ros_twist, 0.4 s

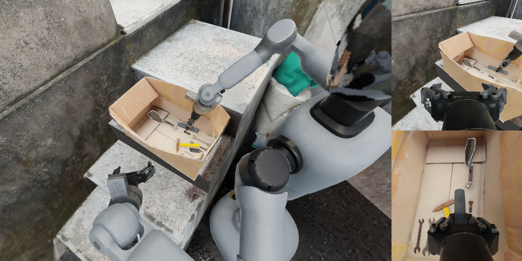R 480 156 130, 25 25 -94, 47 -88 -11, 24. L 303 482 359, 77 -27 -57, -34 -94 -3, 102. Camera -69 449 988, 49 -30 -82, -54 -84 -1

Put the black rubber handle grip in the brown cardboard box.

right_twist: {linear: {x: -0.018, y: 0.016, z: -0.123}, angular: {x: -0.03, y: 0.03, z: 0.00}}
right_gripper: {position: 0.000}
left_twist: {linear: {x: 0.000, y: 0.000, z: 0.000}, angular: {x: 0.00, y: 0.00, z: 0.00}}
left_gripper: {position: 0.102}
